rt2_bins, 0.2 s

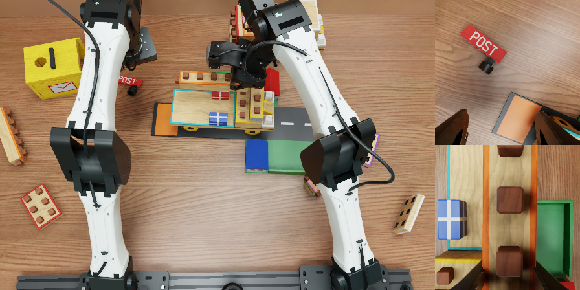R 444 -13 163, 3 37 -93, 100 -8 0, 31. L 498 221 171, 25 9 -96, 34 -94 0, 53. Camera 18 44 908, 34 -2 -94, -3 -100 1

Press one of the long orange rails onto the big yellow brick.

0 128 128 127 128 127 128 208 128 128 128 128 128 128 111
